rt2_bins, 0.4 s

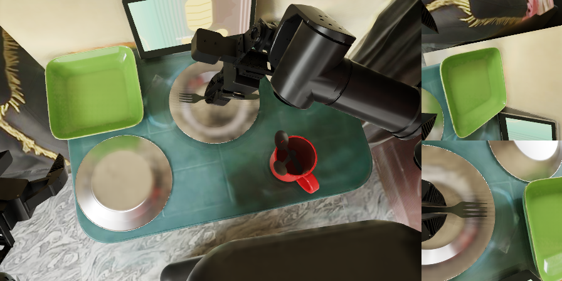R 442 -21 59, 2 47 -88, 98 -17 -7, 10. L 366 331 135, 78 -24 -59, -27 -96 3, 94. Camera 149 43 783, 26 -5 -96, -20 -98 0

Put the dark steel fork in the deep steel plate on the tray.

0 127 133 128 127 129 133 255 128 128 128 128 128 128 0
